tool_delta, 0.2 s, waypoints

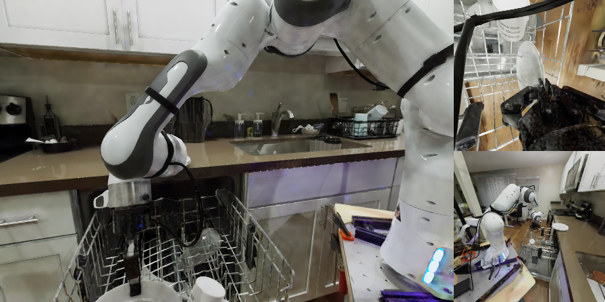R -190 384 384, 13 92 -38, 31 -40 -86, 5. Camera 245, 0 23 97, 100 0 0

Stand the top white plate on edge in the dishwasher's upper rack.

R499499503501501501495
